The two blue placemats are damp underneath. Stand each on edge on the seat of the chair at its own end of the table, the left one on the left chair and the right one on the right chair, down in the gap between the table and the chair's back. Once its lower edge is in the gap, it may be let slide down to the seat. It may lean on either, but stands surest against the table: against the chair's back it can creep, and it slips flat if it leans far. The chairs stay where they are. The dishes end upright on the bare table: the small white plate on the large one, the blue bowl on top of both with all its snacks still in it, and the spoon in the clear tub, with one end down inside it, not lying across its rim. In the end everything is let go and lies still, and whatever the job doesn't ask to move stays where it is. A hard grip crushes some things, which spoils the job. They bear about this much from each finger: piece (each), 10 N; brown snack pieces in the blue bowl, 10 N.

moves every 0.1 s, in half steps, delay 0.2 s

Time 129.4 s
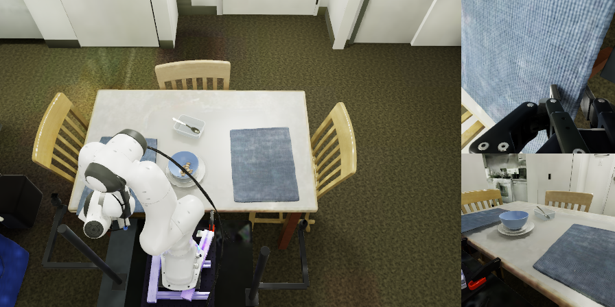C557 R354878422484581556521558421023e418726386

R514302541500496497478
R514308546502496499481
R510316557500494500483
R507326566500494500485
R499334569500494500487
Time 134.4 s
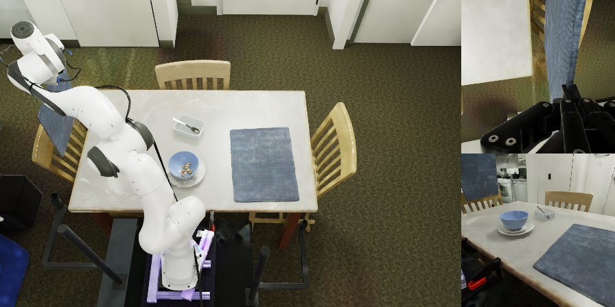C557 R316763516480591535403478501003e408740410

hold
R496536495500500497497
R490572495499500496497
R485616492499500493497
R481644493501502492497
R485658492503502492497
R488662492505504490497
R492660491506506492497
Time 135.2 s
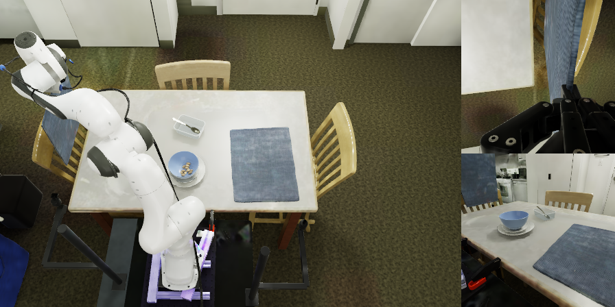C557 R313782515482593531402481500003e408740410

R495658491508506493497
R496656493508506493497
R500652494508506493497
R500648497507506496497
R500644500507504496497
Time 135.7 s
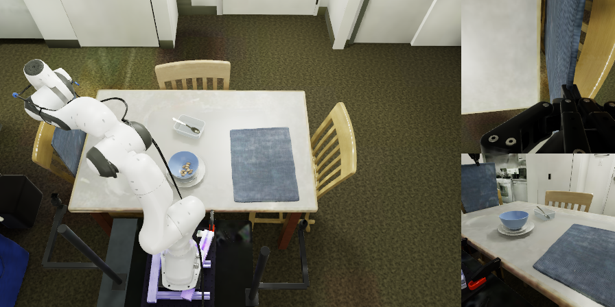C557 R311812513486594531401486500003e406742411

R500642503507504496497
R498640504507504496497
R497630505509504498497
R497624505509504498497
R497594505509504498497
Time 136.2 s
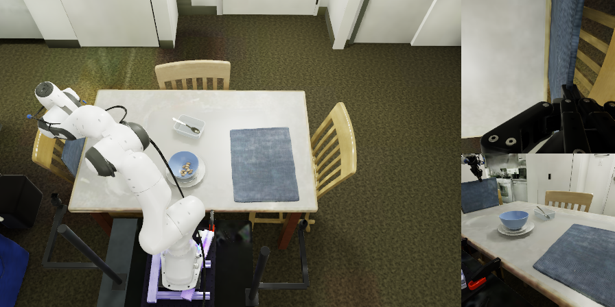C557 R310842512488595530401487500002e402748415

R497568505509504498497
R497542505509504498497
R498526507509504498497
R498516507509504498497
R499512508509504498497
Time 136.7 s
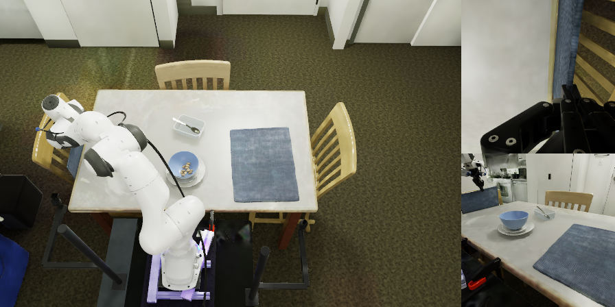C557 R310853512489595531401488501002e400753417

R499512508509504498497
R501510510509502498497
R501510510509502498497
R501508510509502498497
R501508510507504499497
R501506507507504499497
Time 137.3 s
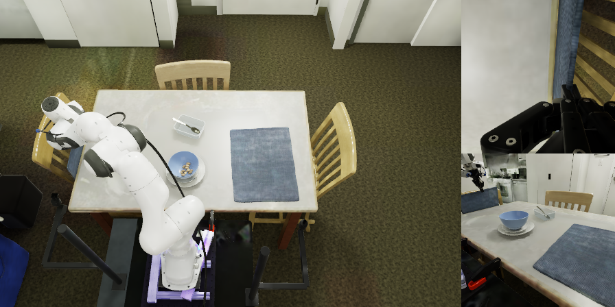C557 R310854512489594532401489501002e399753417

R502504506
R503502503
hold
hold
hold
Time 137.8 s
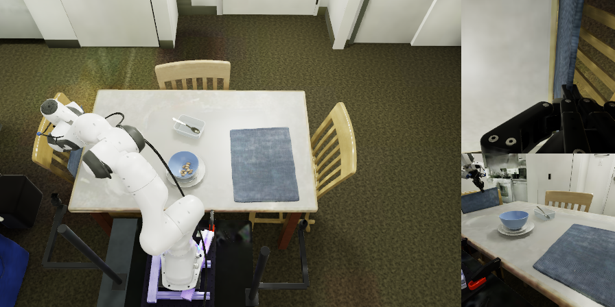C557 R309855513490593535401489502002e398754417

R503500500499500498537
R503500500499500498537
R502498499499500498535
R498498494497498500526
R498470483497498500517
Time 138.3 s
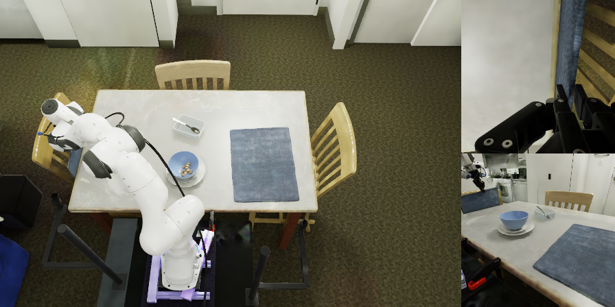C557 R310855514491593535401489502023e398754417

R502442472497498500508
R536428471497498497500
R570424471495498494500
R623448483494498490500
R662474495491498487500
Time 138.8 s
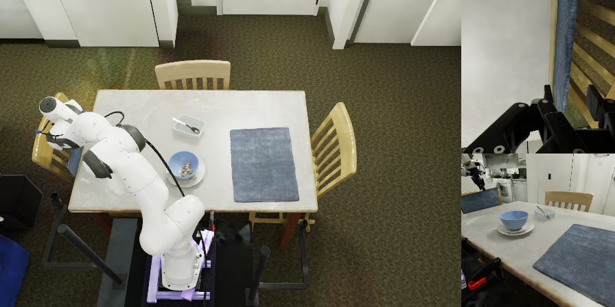C557 R311848513491593536401489503039e401750416

R688496503488496484500
R697506507488494484500
R692508505488494484500
R685504503490494485500
R679502501490494485500
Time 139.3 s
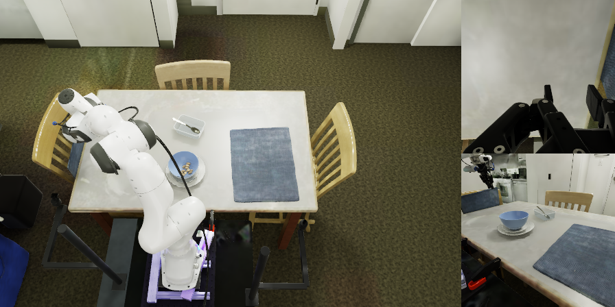C557 R347848518502595531400501505039e412740414

R677502503491492487500
R676502504490492488500
R675502507490492488500
R674502511491494487500
R671502511491494487500
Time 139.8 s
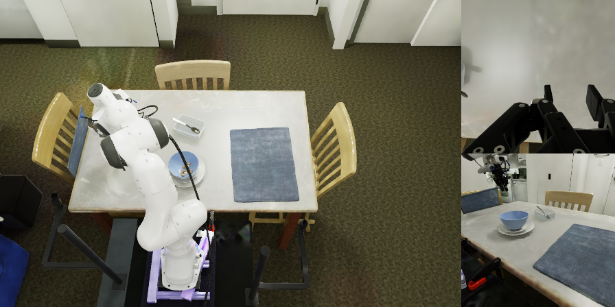C557 R378850522511596526401510505039e421735414

R669504512491492487500
R671504514491492487500
R670504516491492487500
R670502516493492485500
R669504518493492485500
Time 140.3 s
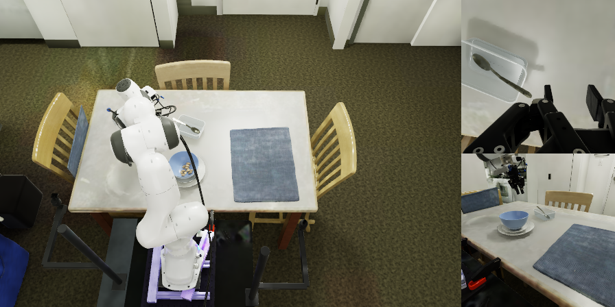C557 R412853527520596521402520504039e430734415

R669506520491494487500
R666508523491494487500
R667512527491492487500
R668514535491492484500
R667514543491492484500
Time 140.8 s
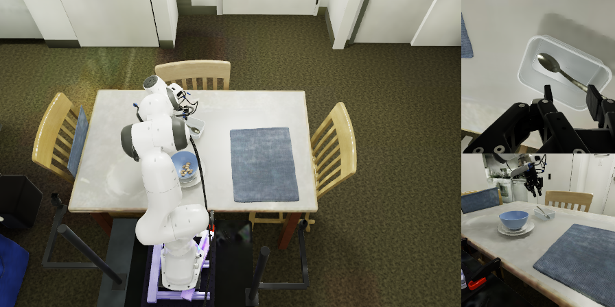C557 R446854530529594517404529503039e437735418

R667516549491494484500
R666518552493494485500
R668518550491494484500
R669518552491492484500
R672516552490492485500
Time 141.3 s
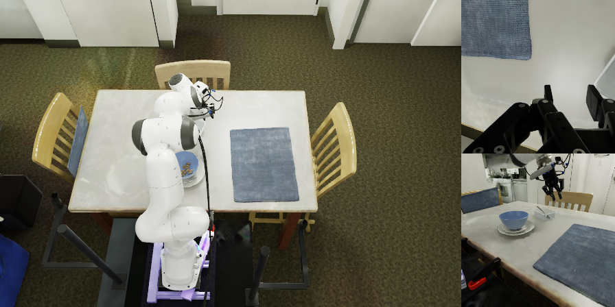C557 R479856534538591512408538502039e444740424

R673516553490494485500
R673516553490494485500e542582561
R675518555490494482500e545592561
R669532555488494484500
R663544557490494485500
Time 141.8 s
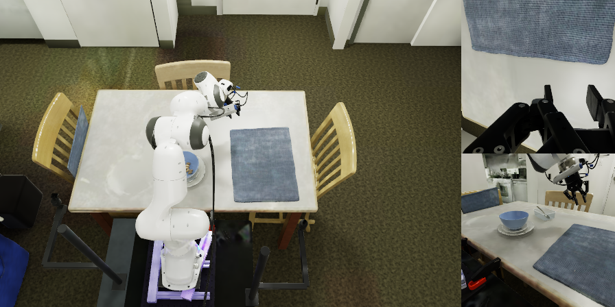C557 R516859540549587508413549499039e454752434

R645578554491496487500
R630608552492496488500
R593626546492496491500
R565630544493494492500
R534598539496494495500
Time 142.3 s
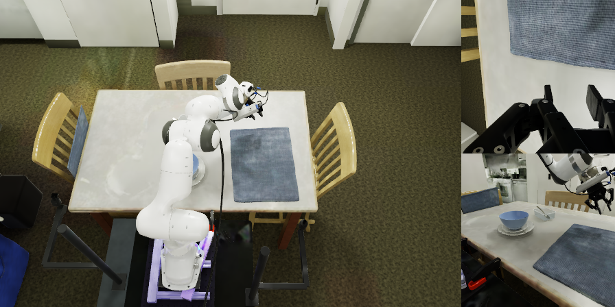C557 R540871543556583504417556497039e461768441

R516562537499494498500
R506528532
R502508527
R503502521
R503502516
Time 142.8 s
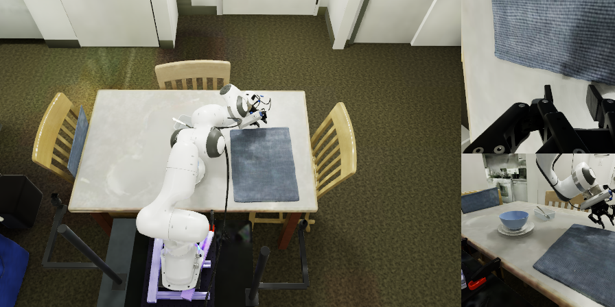C557 R544885546559581503419559494039e465783445

R502504511
R501504510
R499504508
R499504508
R499504508
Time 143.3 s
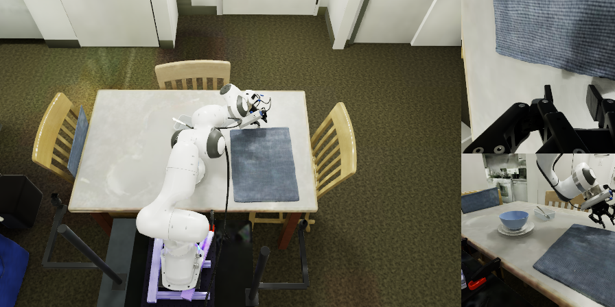C557 R544885547559581504419559495039e465785445

R499504508
R500502506
hold
hold
hold
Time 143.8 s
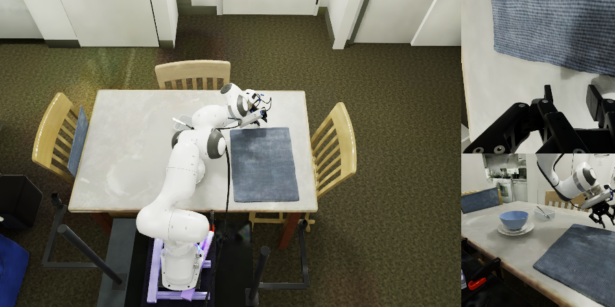C557 R544885548558582504419558494039e466786446

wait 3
R499504498
R499506498
R499510498
R499512498
R500512500
R500514500
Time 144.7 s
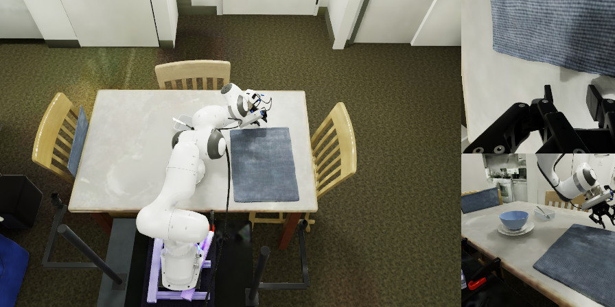C557 R544886548557582504419558494039e466786446

R500518500
R498520489
R499522477
R497522466
R498524454
R497522444
R495522433
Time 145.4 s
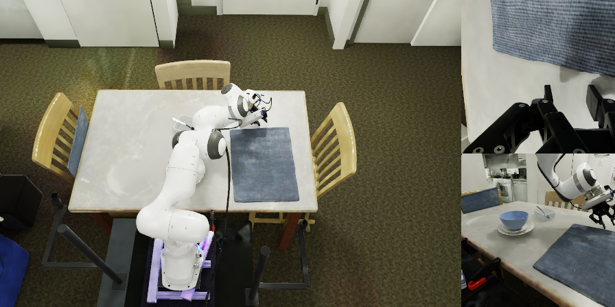C557 R545886548557582505419558494039e466786445

R492522427
R489526420e479438491
R488520410e475426490
R487518403
R483514404e474422485
